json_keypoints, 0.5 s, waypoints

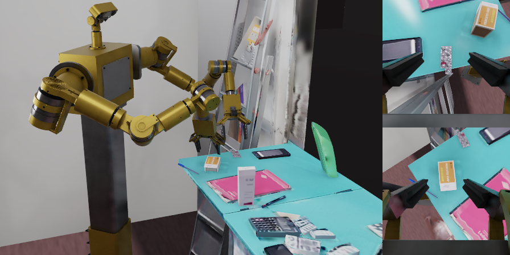R 442 25 102, -5 51 -86, 100 8 -1, 76. L 492 275 63, 26 -50 -82, -89 -46 -1, 91. Camera 983 -1676 860, -32 88 -34, 94 34 0
{"right": {"points": [448.1, -35.7, 204.9, 394.7, 21.3, 102.1, 490.1, 28.8, 101.2]}, "left": {"points": [460.0, 335.2, 162.1, 442.2, 249.7, 62.8, 540.9, 300.5, 63.5]}}

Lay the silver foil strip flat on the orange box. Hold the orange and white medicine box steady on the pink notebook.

{"right": {"points": [451.4, 5.4, 178.0, 393.6, 60.7, 76.2, 489.5, 75.8, 76.3]}, "left": {"points": [460.9, 330.8, 154.5, 442.9, 245.1, 55.4, 541.6, 296.0, 55.7]}}
